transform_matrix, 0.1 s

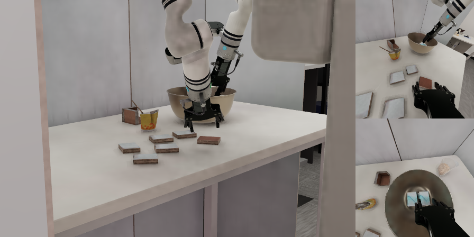R 457 -258 82, 40 -4 -91, -11 -99 0, 46. L 269 -3 56, 40 -59 -71, -71 -69 17, 61. Camera -524 913 326, 68 -70 -21, -72 -70 0
right matrix: 0.909 -0.106 0.404 0.457 -0.096 -0.994 -0.043 -0.258 0.407 0.001 -0.914 0.082; gripper: 0.046
left matrix: 0.586 -0.706 0.398 0.269 -0.429 -0.687 -0.586 -0.003 0.687 0.172 -0.706 0.056; gripper: 0.061

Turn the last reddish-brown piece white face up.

right matrix: 0.909 -0.105 0.404 0.457 -0.095 -0.994 -0.043 -0.258 0.406 0.001 -0.914 0.082; gripper: 0.045
left matrix: 0.442 -0.813 0.378 0.265 -0.555 -0.579 -0.597 -0.006 0.705 0.055 -0.707 0.054; gripper: 0.063
